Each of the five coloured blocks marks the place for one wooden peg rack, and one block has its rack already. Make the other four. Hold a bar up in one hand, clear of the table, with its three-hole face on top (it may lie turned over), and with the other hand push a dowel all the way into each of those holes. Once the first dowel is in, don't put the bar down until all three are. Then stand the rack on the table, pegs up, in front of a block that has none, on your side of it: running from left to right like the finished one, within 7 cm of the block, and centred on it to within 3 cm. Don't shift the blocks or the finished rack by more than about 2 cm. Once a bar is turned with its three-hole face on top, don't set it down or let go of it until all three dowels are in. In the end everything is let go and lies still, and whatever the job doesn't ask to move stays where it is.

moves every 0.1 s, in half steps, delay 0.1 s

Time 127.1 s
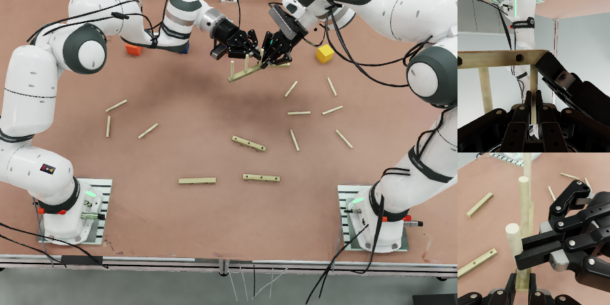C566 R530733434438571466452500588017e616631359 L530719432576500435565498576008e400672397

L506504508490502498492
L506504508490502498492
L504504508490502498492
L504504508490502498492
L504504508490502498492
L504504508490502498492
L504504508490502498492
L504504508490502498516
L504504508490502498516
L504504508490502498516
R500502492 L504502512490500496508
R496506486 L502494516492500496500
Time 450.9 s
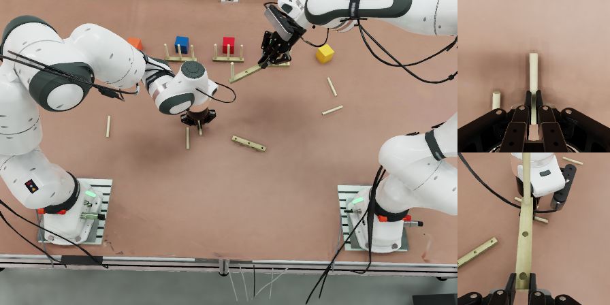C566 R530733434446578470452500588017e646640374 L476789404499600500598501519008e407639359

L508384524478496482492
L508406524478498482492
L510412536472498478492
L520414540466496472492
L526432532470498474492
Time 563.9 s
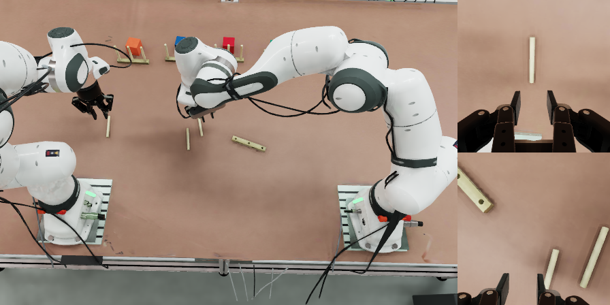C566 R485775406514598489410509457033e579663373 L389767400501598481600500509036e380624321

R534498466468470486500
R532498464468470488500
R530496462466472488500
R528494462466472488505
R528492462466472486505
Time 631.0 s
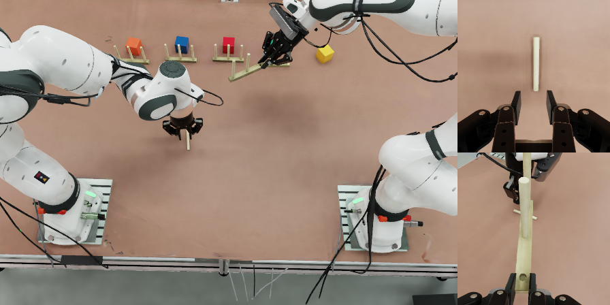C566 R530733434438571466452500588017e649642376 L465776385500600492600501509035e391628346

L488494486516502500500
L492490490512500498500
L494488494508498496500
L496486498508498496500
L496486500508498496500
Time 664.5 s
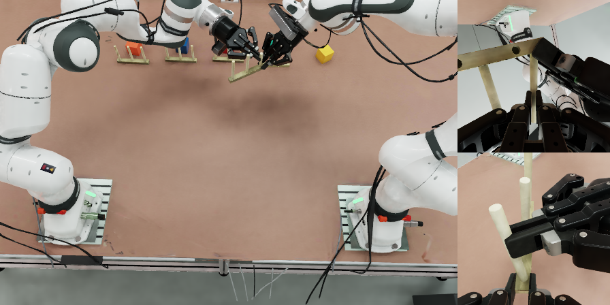C566 R530733433439572466452500588017e649642376 L529718429575510435565476572008e398665394

R500496502
R500496502
R500496502
R500496502 L498498504494498504492
R500496502 L500496508488500506492
R500496502 L500496512480500508492
R500496502 L502496514474500508492
R500496504 L502496518470500508492
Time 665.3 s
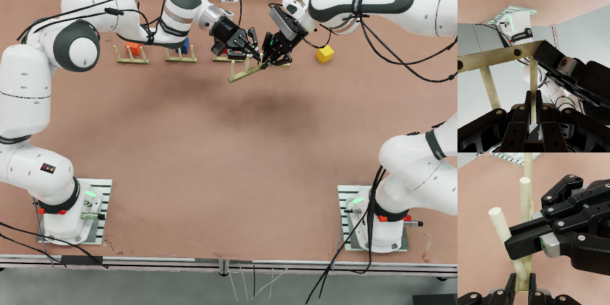C566 R530733433439572466452500588017e648642376 L529718429575510435565479573008e398666395

R502496504 L502496522466500506492
R502498504 L504496524464500504492
R504498506 L504496524464502504492
R504498506 L502498520472502502492
R504498504 L502498518478502500492
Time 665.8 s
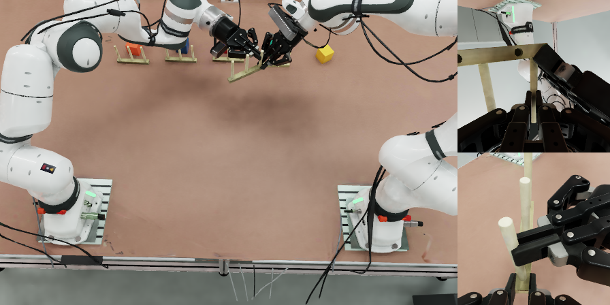C566 R530733433439571466452500588017e648642376 L529718431576504435565492575008e399669396

R504498504 L502498514484502500492
R504498504 L502498512488502500492
R504498504 L502498512490502500492
R504498504 L502498512490502498492
R504498504 L502500512490502498492
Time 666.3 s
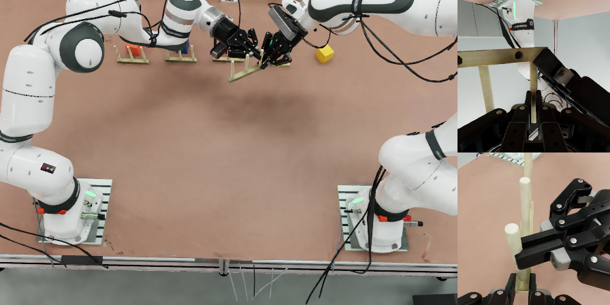C566 R530733433439571466452500588017e648642376 L529718432576502435565495575008e399671397

R504498504 L502500512490502498492
R504498504 L502500512490502500492
R502498504 L502500512490502500492
L502500510490502500492
L502502510490502500492
L502502510490502500492
L502502510492502500492
L502502510492502500492
L502502508492502500492
L502502508490502500492
L502502508490502500492
L502502508490502500492
L502502508490502500492
L502502508490502500492
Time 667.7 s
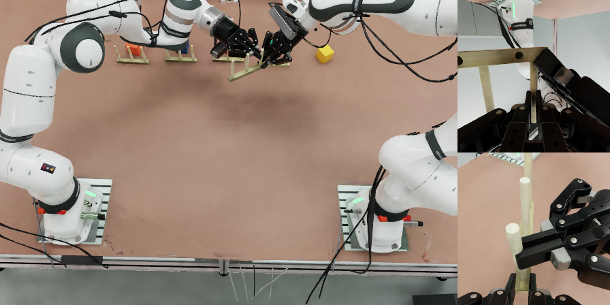C566 R530733434438571467452500588017e649642376 L530718432576502435565495576008e399671397

L502502506492502500492
L502504504
L502504504
L500502502
hold
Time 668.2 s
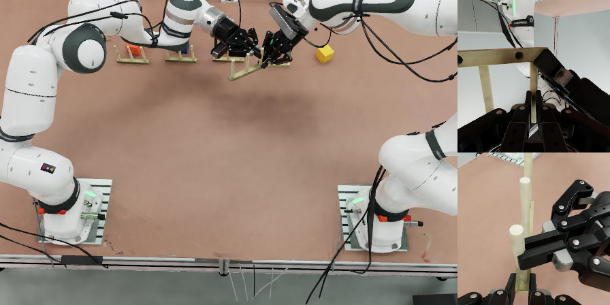C566 R530733434438571467452500588017e649642376 L530718433575499434566497575008e399673398

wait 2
L500504502
L500504502
L500504502
L500504502
L500504504498500500516
L500504504500500500516
L500502504500500500516
L500500504500500500508
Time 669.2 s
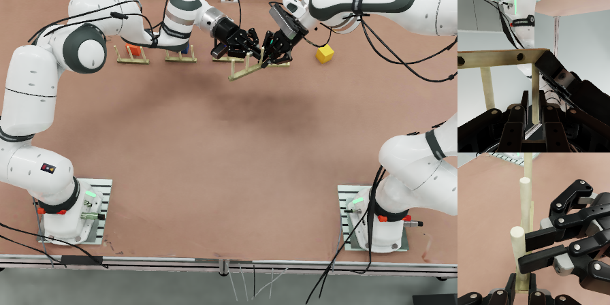C566 R530732435438572467452500588017e648642376 L529719433575499434566498575020e399674398

R500510488 L502490504
R500514484 L502482504
R500514484 L480478524
R500514486 L460476542
R500514486 L435476555
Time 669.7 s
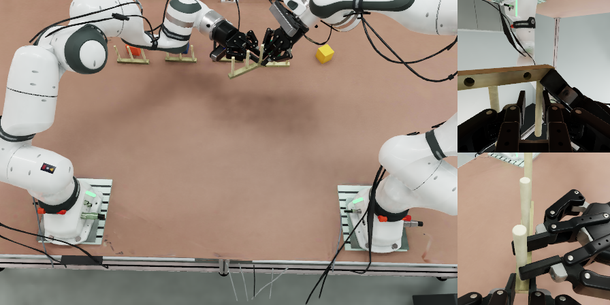C566 R530731435438571467452499588017e648642376 L528722433575499434566500575024e399675399

R500514486 L419476563
R500514486 L425476555
R502514486 L424476547
R502514488 L424474537
R502512490 L420474533
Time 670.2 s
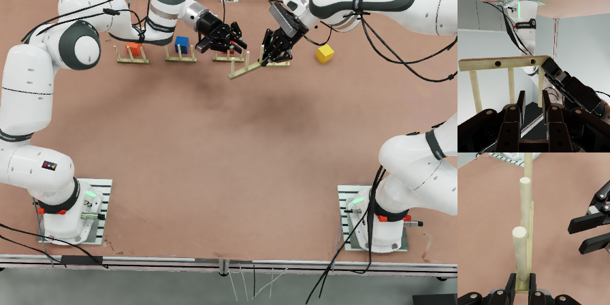C566 R530731435439572467452500588017e648642376 L514722443575498434566500576024e393675401

R502508494 L412472523
R500508496 L404470513
R500506496 L400468503506500500500
R500506496 L428470493508500500500
R526514506500504500490 L426470487510500500500
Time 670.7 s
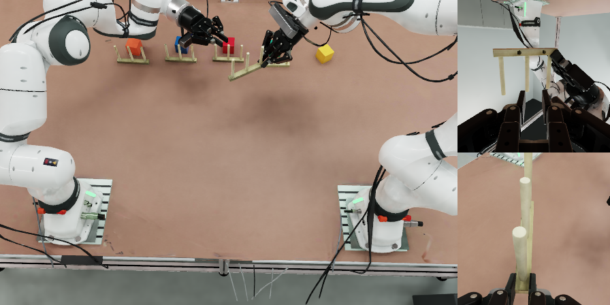C566 R530732434439572466452500588017e649642376 L498720448575496434566501575024e385674403

R552524517500508500490 L422470483510500500500
R576530525500512500490 L410470483510500500500
R566528519500510500490 L428472485510500500500
R570528521502512500490e522488474 L452476488510500500500
R570528519502512500490e518486472 L478478486510500498500
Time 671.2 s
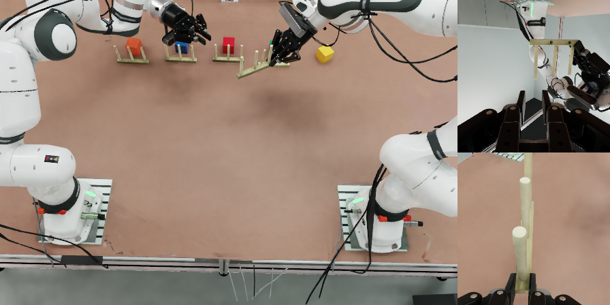C566 R539735438437571468456501590017e652642374 L484719448575496434566502575024e379668401

R576530521504512500490 L496480484510500498500
R586536525504514498490 L500482486510500498500
R590538529504516498490 L500482488510500498500
R586538529504516498490 L500480490512500498500
R586538529504516500490e514490476 L500480490512500498500
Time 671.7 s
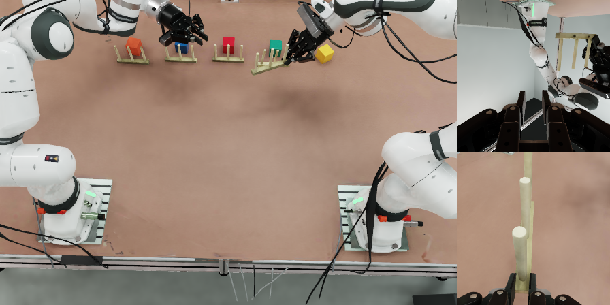C566 R553739443435571473464502593017e656640371 L482719448575496434566502575024e378667401

R584538527504514500490e510490478 L500480490512500498500
R584536527506514498490 L500480490510500498500
R584536527506514498490 L500480490510500498500
R586536527504514498490 L500482492508500500500
R582536525504514498490 L500484492508500500500
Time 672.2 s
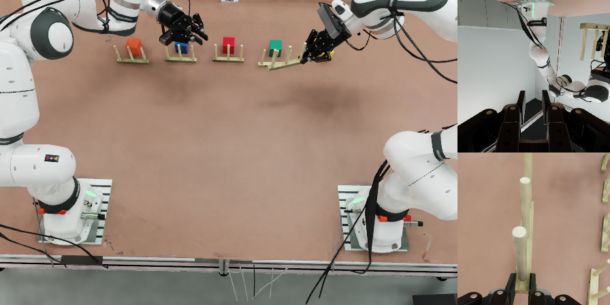C566 R569744449433571480472501596017e660640368 L483718447575497434566500575024e378666401

R584538525504514498490e514500488 L500488494508500500500
R582538525504514500490 L500490494506498500500
R580538525502514500490 L500490494506498500500
R582536525502514498490 L500490496506498500500
R580534527502514500490e514506496 L500490496508498498500
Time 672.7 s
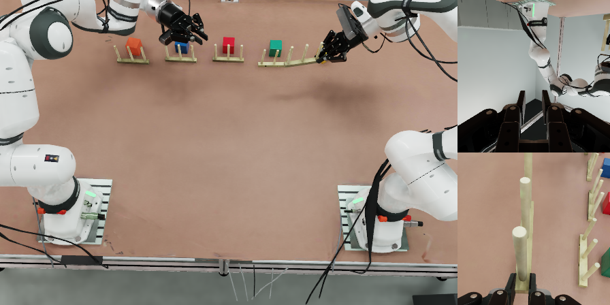C566 R585750455432572486482501598017e663641366 L483717447575497434566501575024e378666400

R578532529504514500490 L500490498508498498500
R578532533504514500490 L500490498506498500500
R580532535504514500490 L500490498506498500500
R574530533502514502490 L500490498506498500500
R572536535502512502490 L500488498506498500500
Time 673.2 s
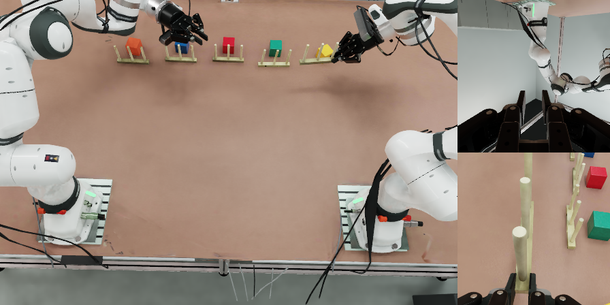C566 R602755460432573493491501600017e666642366 L482717447575497434566500575024e378666400

R570544537502512504490e530530520 L500488498506498500500
R552542533502508504490e530532522 L500488498506498500500
R542556536502508506490 L500488498506498500500
R532568540502506508490 L500490498506498500500
R520584544502504508490 L500490498
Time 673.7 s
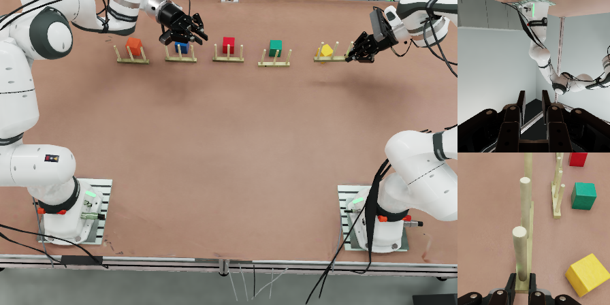C566 R617760465433574499500500600017e668644367 L483717447575497434567499575024e378665400

R512600546500502508490 L500494500
R500610546
R490612542e529590572
R486598534e521578562 L500502504
R486588526 L500502504
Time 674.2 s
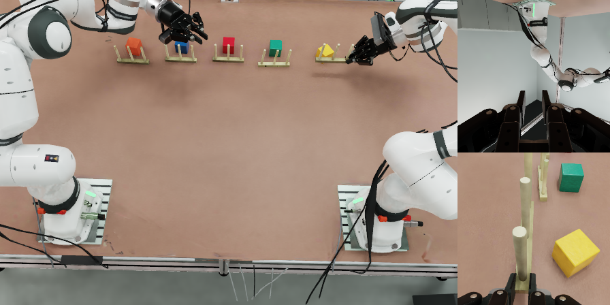C566 R621772472431572502503500600017e673653374 L483716446575498433567499575024e378664399

R486576520
R488570514
R490560506
R490560502
R490558498
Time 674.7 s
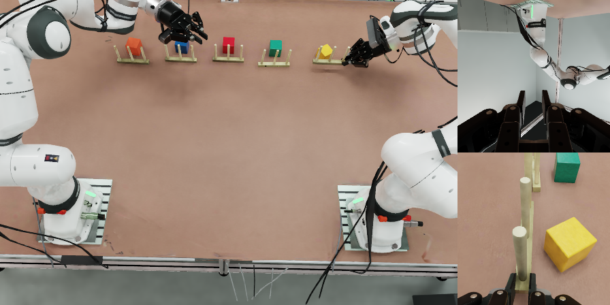C566 R620779476430571502503500600017e674659380 L482716447575499434566498575024e377664399

R488560496
R488558496
R488556496
R488554496
R488554494
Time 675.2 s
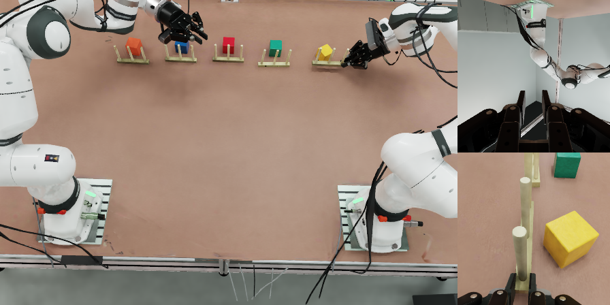C566 R620782476430571502503500600017e674661381 L482716446575499434566498575024e377663399

R488554494
R486552494
R486548494
R486544494
R486542494
